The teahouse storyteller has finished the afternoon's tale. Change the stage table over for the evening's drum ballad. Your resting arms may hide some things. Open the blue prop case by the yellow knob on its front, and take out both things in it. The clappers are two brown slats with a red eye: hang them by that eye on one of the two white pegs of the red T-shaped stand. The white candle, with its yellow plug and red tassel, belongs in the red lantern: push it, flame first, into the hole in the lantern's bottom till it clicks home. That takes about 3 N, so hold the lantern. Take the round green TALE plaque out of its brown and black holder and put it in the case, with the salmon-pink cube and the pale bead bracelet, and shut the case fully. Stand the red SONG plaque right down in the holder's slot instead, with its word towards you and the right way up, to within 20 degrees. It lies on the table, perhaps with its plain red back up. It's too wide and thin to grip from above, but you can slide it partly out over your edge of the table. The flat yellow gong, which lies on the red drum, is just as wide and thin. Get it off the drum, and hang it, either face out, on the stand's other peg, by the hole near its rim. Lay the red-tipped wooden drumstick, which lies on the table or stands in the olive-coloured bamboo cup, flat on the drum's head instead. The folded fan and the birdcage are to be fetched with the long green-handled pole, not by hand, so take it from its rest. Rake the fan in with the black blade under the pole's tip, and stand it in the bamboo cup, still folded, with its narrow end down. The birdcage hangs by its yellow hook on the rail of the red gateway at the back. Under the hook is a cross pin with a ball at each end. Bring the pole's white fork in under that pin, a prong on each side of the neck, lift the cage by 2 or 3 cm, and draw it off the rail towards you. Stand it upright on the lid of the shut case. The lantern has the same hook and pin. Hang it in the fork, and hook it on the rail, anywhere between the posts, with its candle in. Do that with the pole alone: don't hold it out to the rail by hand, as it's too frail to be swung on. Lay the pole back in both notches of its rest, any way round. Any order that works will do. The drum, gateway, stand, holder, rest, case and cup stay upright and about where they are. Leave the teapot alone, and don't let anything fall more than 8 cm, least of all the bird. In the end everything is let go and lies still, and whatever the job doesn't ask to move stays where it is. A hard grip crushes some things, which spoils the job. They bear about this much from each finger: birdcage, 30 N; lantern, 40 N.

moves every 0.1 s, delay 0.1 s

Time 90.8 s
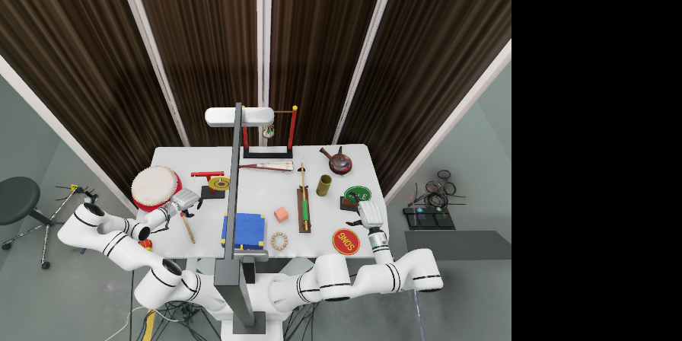C558 R588773368436563544507448585105e610707290 L426787372519597484556502583027e381681320

L480524487504512503500
L479527490505513504500
L483524491503511503500
L486525497503512502500
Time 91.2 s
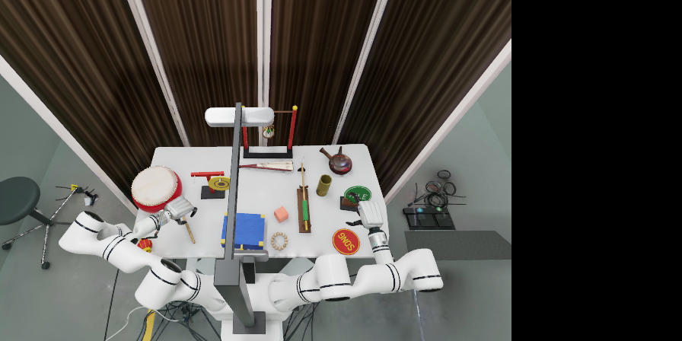C558 R588773368436563544507448585105e610707290 L418796368513598487568500573027e378690319

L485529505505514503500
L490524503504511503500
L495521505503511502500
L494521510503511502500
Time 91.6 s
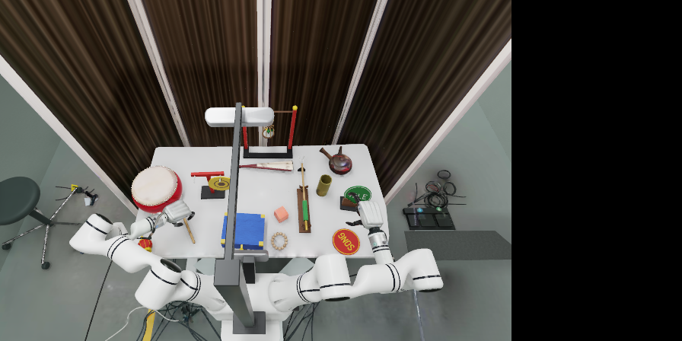C558 R588773368436563544507448585105e610707290 L413806371508599492579499561027e379701322

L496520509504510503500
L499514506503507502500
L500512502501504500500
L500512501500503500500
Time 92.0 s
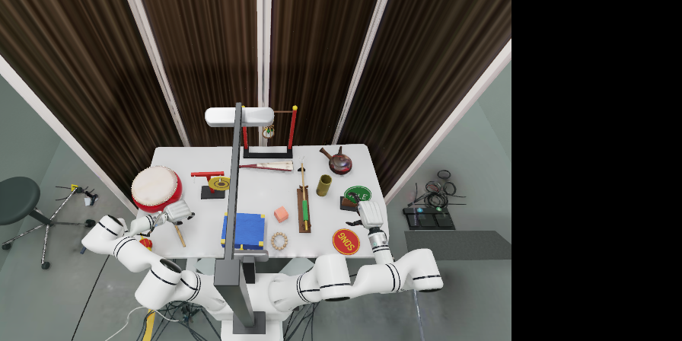C558 R588773368436563544507448585105e610707290 L411812374504600495585499552027e382710325

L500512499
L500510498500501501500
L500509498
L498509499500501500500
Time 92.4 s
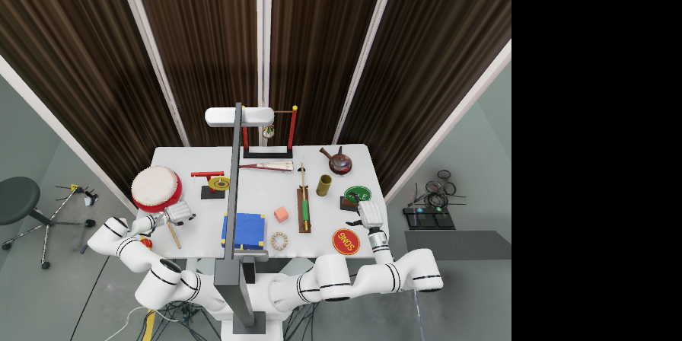C558 R588773368436563544507448585105e610707290 L412816375504600496586499551027e383715325

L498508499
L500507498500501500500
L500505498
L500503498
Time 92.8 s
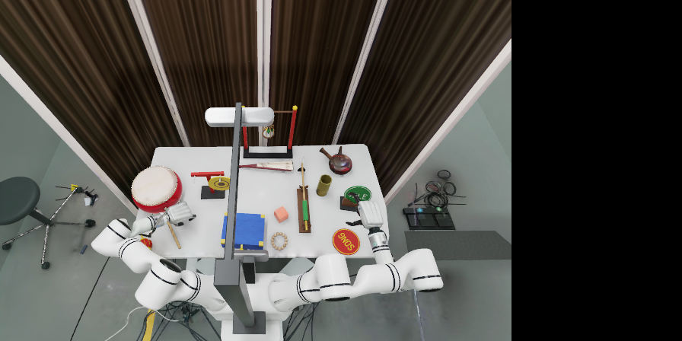C558 R588773368436563544507448585105e610707290 L411818375504600496587498550027e384718325

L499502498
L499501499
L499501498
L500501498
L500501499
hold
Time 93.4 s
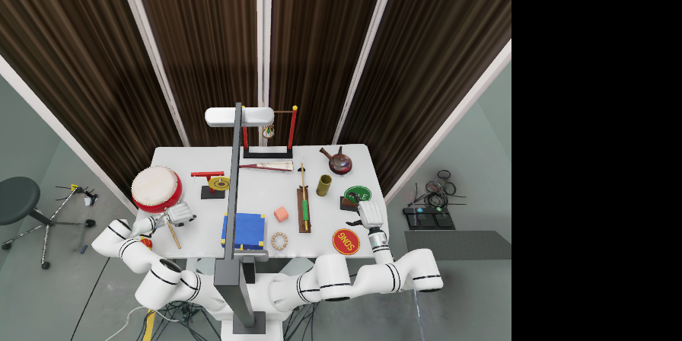C558 R588773368436563544507448585105e610707290 L411818374504600496587498550027e384718325

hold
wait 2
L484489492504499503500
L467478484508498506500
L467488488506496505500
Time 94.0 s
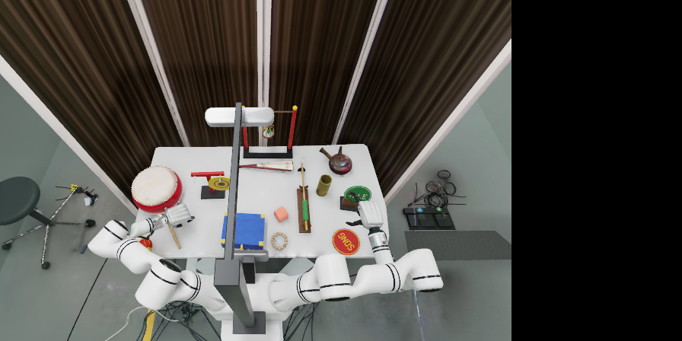C558 R588773368436563544507448585105e610707290 L405814371499600502587500550027e381715322

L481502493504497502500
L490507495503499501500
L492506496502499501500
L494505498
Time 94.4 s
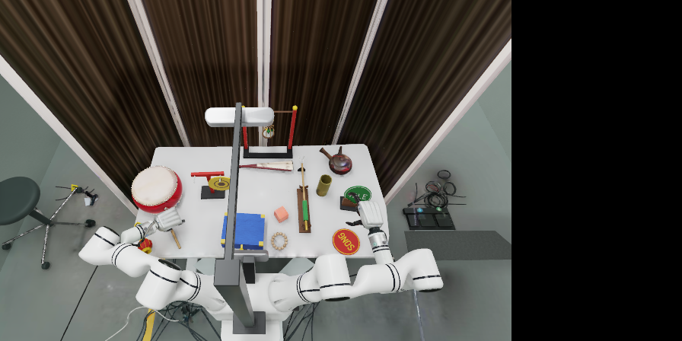C558 R588773368436563544507448585105e610707290 L398816368496600506585501552027e378715317

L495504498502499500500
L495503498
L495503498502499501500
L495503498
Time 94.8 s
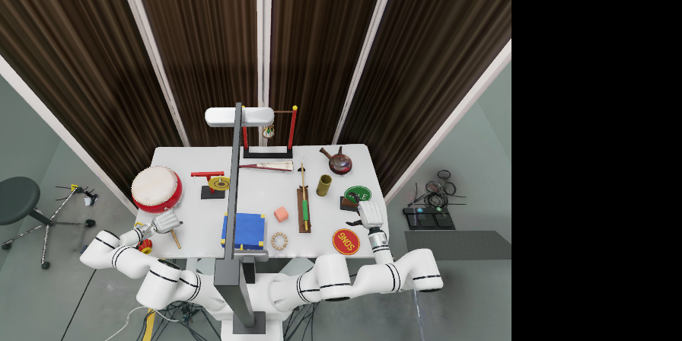C558 R588773368436563544507448585105e610707290 L396818367494599509585500553027e378717315

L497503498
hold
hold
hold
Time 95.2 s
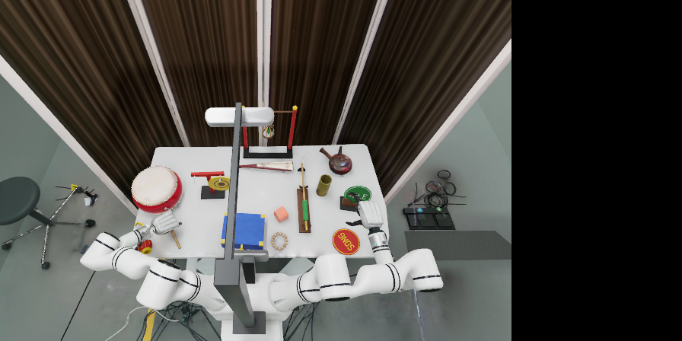C558 R588773368436563544507448585105e610707290 L395818367494599509585500553027e378719314

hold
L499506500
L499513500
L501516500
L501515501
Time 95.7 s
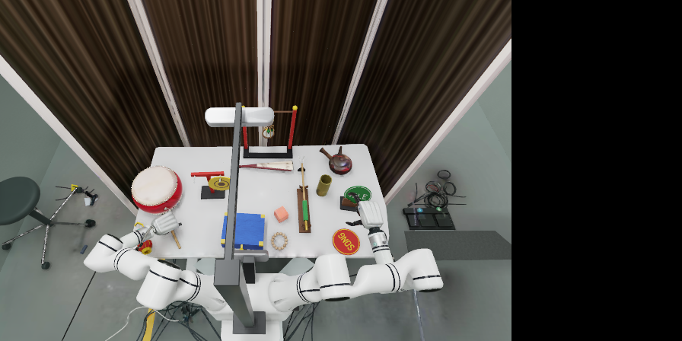C558 R588773368436563544507448585105e610707290 L394823367494599509584500554027e379723314

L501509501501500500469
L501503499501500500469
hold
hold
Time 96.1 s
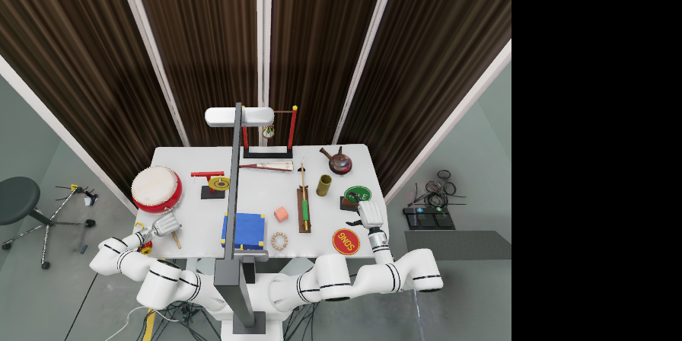C558 R588773368436563544507448585105e610707290 L394825367494599510584500554000e380726313

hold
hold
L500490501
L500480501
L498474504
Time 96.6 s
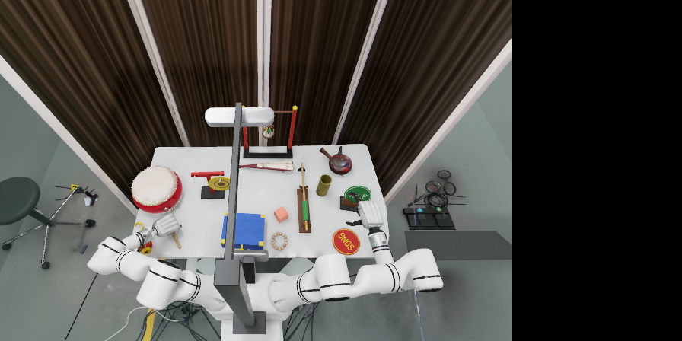C558 R588773368436563544507448585105e610707290 L395821366495599509585500553001e379722314

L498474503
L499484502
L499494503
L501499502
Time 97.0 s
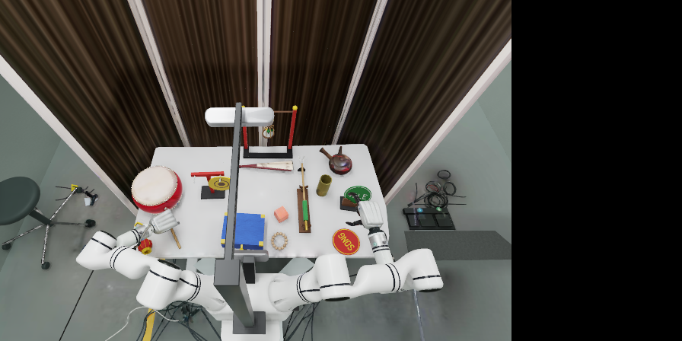C558 R588773368436563544507448585105e610707290 L394815367494599509584500554001e376715315

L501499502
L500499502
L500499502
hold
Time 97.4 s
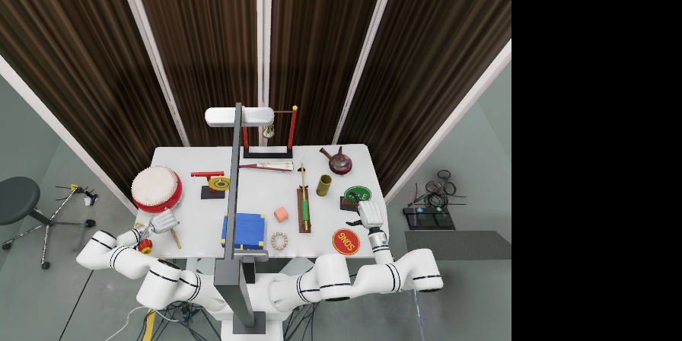C558 R588773368436563544507448585105e610707290 L394815367494599510584500554001e377715315

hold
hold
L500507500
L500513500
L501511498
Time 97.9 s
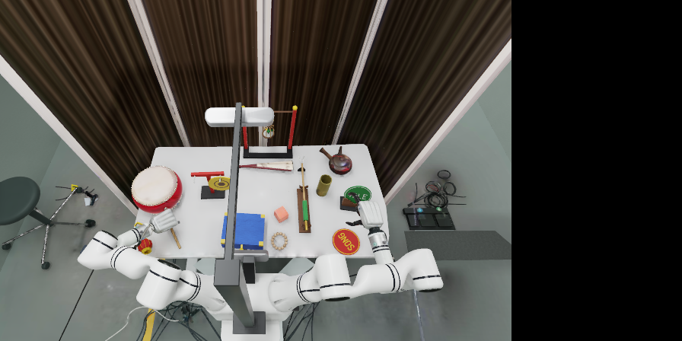C558 R588773368436563544507448585105e610707290 L394817368494599510584500554001e377717315

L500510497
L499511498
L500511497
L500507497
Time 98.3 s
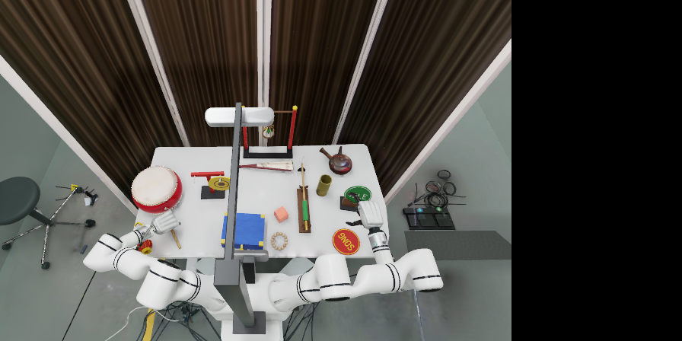C558 R588773368436563544507448585105e610707290 L395821368494599510584499554001e379721314

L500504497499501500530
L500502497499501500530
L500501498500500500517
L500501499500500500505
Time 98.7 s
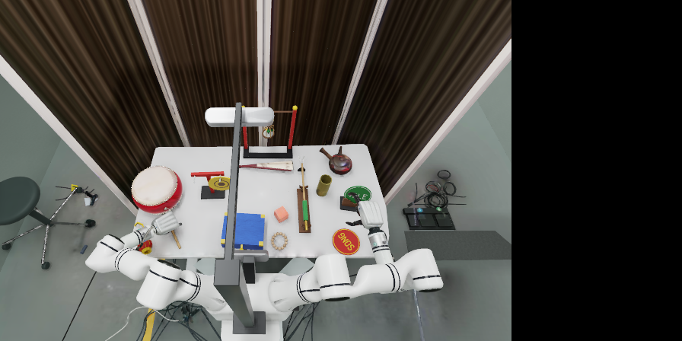C558 R588773368436563544507448585105e610707290 L395822368494599510585500553022e379723314

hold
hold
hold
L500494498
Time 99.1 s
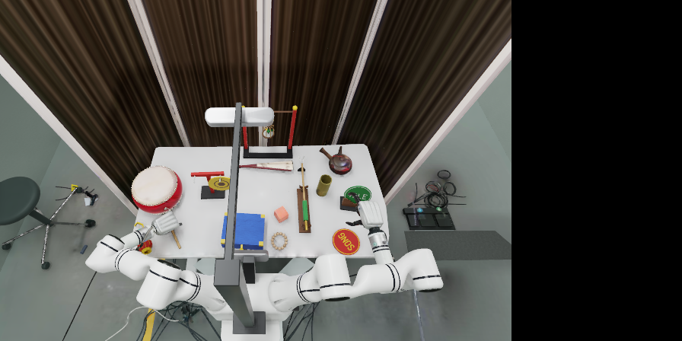C558 R588773368436563544507448585105e610707290 L395822367494599510585500553022e379722314

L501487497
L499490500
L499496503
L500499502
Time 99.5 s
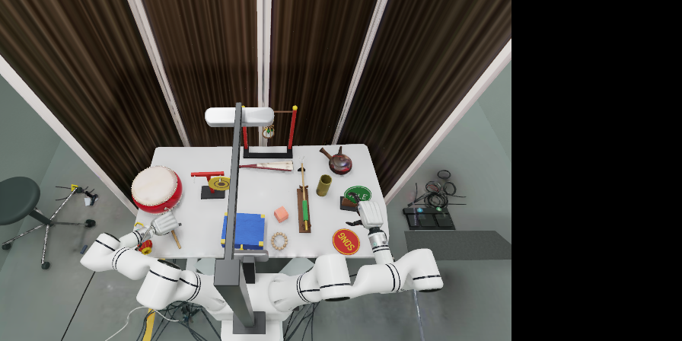C558 R588773368436563544507448585105e610707290 L395819366495599509585500553022e378719314

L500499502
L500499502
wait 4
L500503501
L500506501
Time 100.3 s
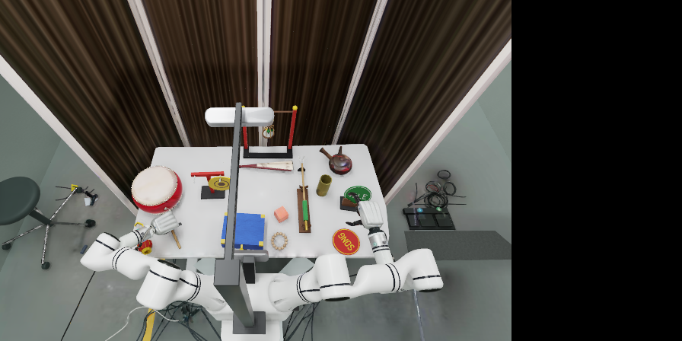C558 R588773368436563544507448585105e610707290 L394819367494599509585500553022e378719314

L502507500
L502507499
L501507499
L500507498
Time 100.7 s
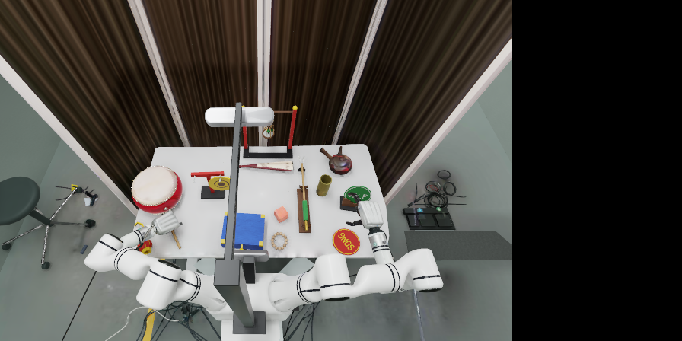C558 R588773368436563544507448585105e610707290 L395821368494599510585500553022e379722314

L500508498
L501509498
L501508497
L501506497
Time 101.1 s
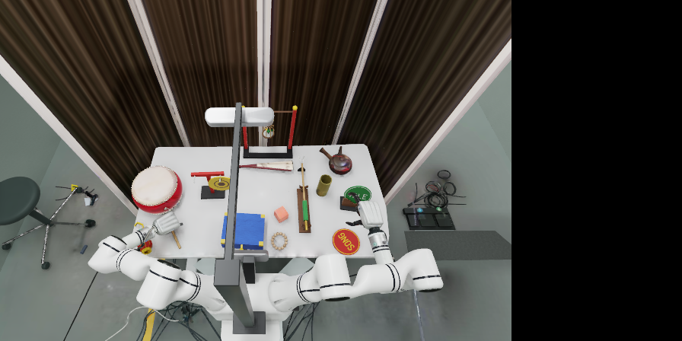C558 R588773368436563544507448585105e610707290 L395824368494599510585500553022e380726314

L500506497
L500506497
L500507497
L501506497
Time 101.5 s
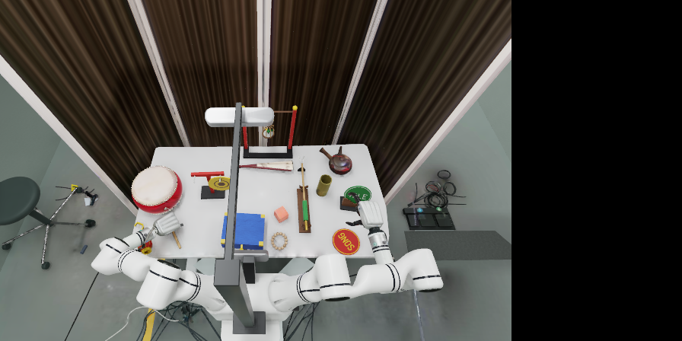C558 R588773368436563544507448585105e610707290 L395826368494599510585500553022e382728314

L501506497
L500504497
L500500500
hold
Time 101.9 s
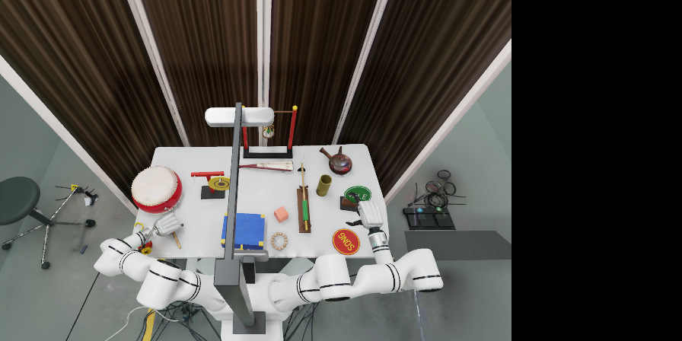C558 R588773368436563544507448585105e610707290 L395826368495599510585499553022e382730313

hold
hold
hold
L500500499
L500498499
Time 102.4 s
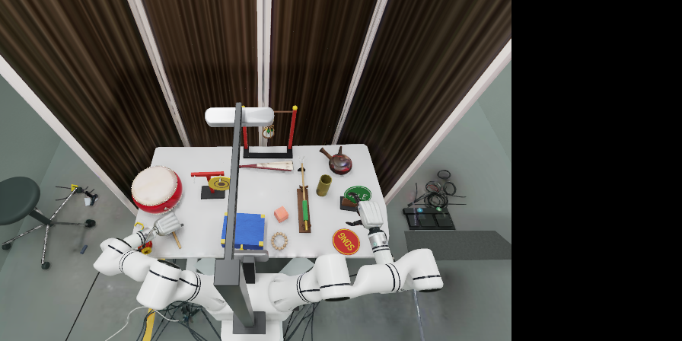C558 R588773368436563544507448585105e610707290 L395826368495599509585500553022e382729314

L500499500501500500473
L500499501501500500473
hold
hold
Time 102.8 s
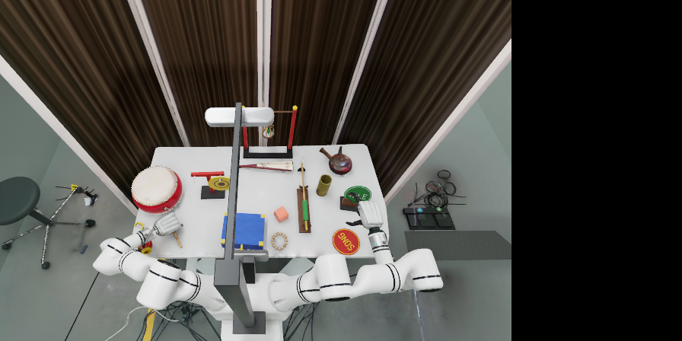C558 R588773368436563544507448585105e610707290 L395826368494599510585499553010e381728314

hold
L499490500
L499481500
L498476502
L499476502
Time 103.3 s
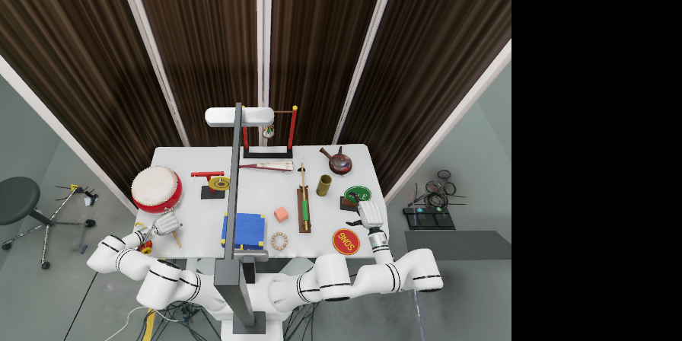C558 R588773368436563544507448585105e610707290 L395820368495599510585499553010e379722314

L499486502
L498495502
hold
hold
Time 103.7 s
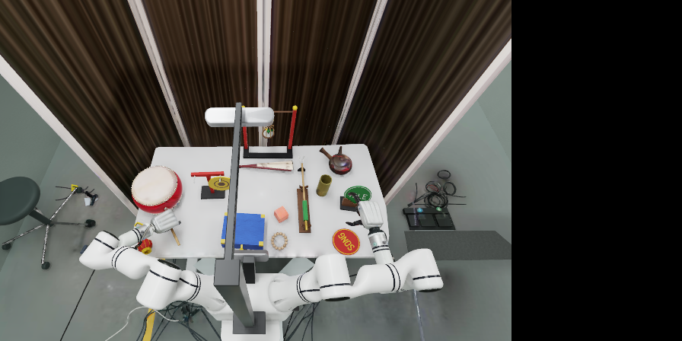C558 R588773368436563544507448585105e610707290 L395816368494599510585499553010e377714314

L496481489
L492463478
L481455488500498500496
L479455500500497500496
L478459518501491501496
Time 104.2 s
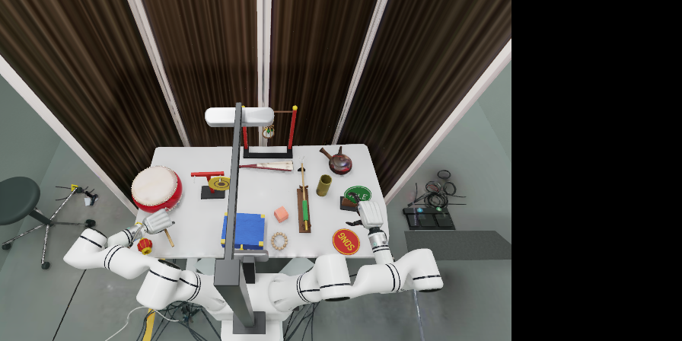C558 R588773368436563544507448585105e610707290 L390800363495599510584499555010e374701313

L479464529500485501496
L478469538500484501496
L478471542501486500496
L482478539501488500496
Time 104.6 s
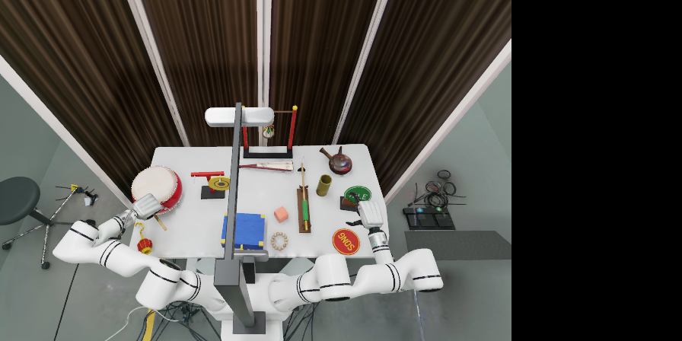C558 R588773368436563544507448585105e610707290 L381787377494599508570499572010e375689314

L485484534500489501496
L487487531500490501496
L489490533501490501496
L490494535500490500496
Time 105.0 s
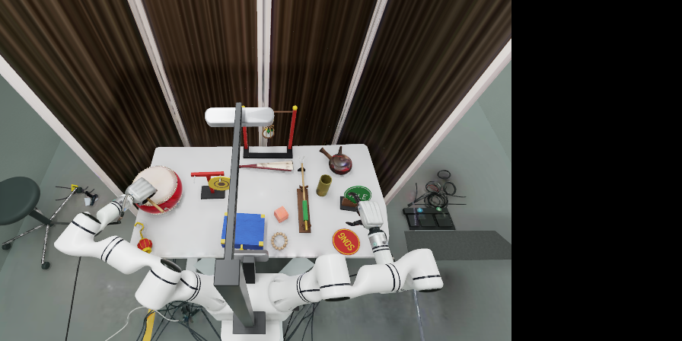C558 R588773368436563544507448585105e610707290 L375781391491599507557499582010e378686318

L491496535500491500496
L493502535501491501496
L496508534500490500496
L498510531499491499496
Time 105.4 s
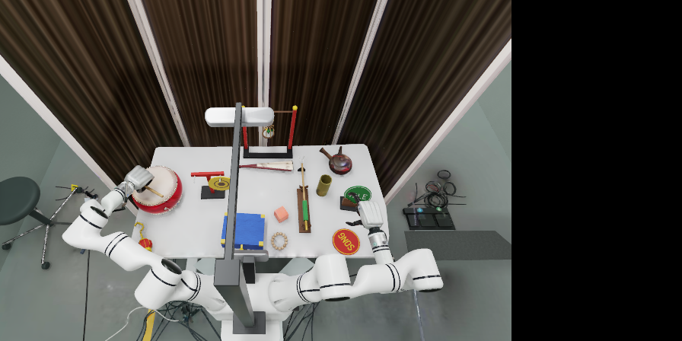C558 R588773368436563544507448585105e610707290 L371782405490599506545499589010e381688323

L499506520500495500496
L500508515500497500496
L499511515500496500496
L500512513500496500496
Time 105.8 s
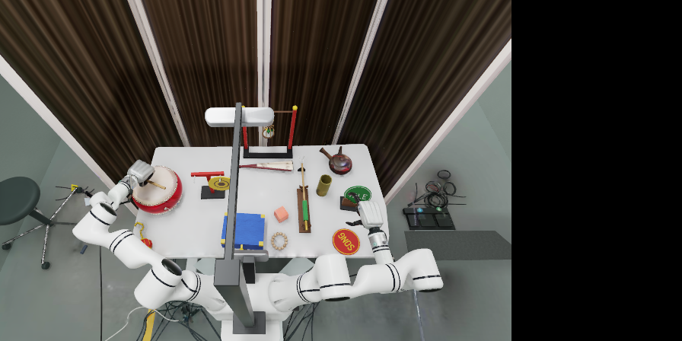C558 R588773368436563544507448585105e610707290 L370785413490599505538499592010e383693327

L500510510500497499496
L500505507
L501506503
L501508500
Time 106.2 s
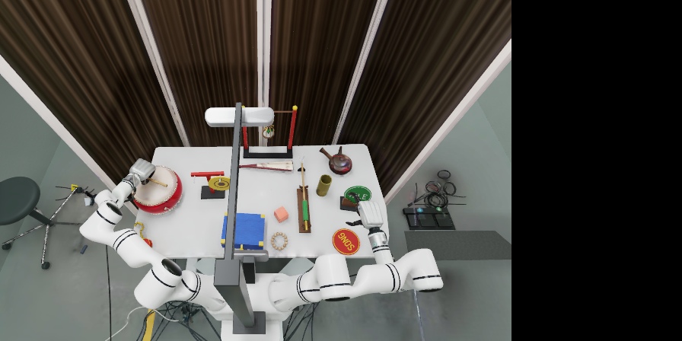C558 R588773368436563544507448585105e610707290 L370788416491599505536499593010e384698329

L501509499
L499509499
L499508500
L500508499
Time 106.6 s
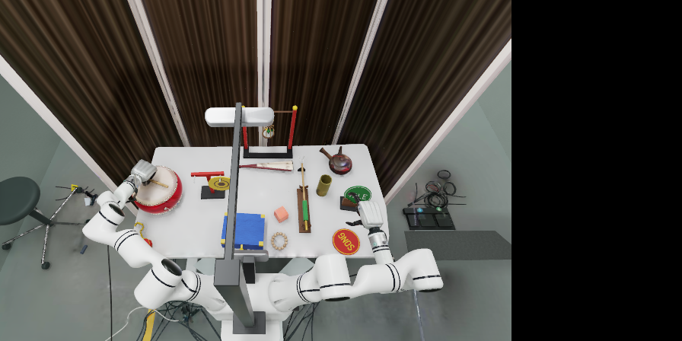C558 R588773368436563544507448585105e610707290 L371791416491599505536499593010e385700330

L500505499500499500526
L499503499500499500526
L500501499500500500513
hold
